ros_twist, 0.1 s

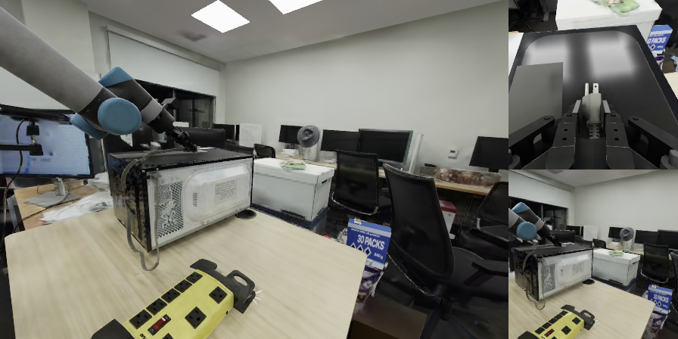R 652 70 287, 73 -13 -67, -18 -98 -2, 22. Camera 223 -531 376, 80 56 -22, 59 -81 6

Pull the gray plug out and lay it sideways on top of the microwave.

twist: {linear: {x: -0.004, y: -0.002, z: -0.010}, angular: {x: 0.00, y: 0.00, z: 0.00}}
gripper: {position: 0.000}
